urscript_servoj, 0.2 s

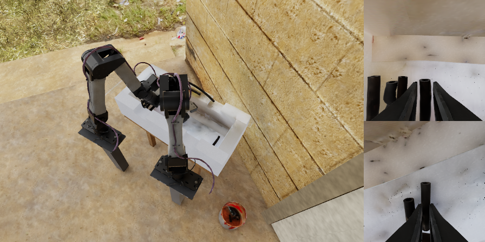R joints 33 111 48 -19 11 58, 278 -71 408, 21 -10 -97, -44 -90 0, 9. L joints -22 108 34 11 -8 -15, 317 104 410, 46 -4 -88, -10 -100 0, 21. Camera -252 -374 1401, 45 26 -85, 50 -87 0
servoj([0.5712, 1.9460, 0.8366, -0.3383, 0.1915, 1.0093]) # right
rq_move(230) # right
servoj([-0.3901, 1.8802, 0.5853, 0.1915, -0.1409, -0.2600]) # left
rq_move(196) # left

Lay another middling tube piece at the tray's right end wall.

servoj([0.5675, 1.9319, 0.8426, -0.3740, 0.1897, 1.0054]) # right
rq_move(237) # right
servoj([-0.3900, 1.8508, 0.5913, 0.1583, -0.1361, -0.2617]) # left
rq_move(199) # left
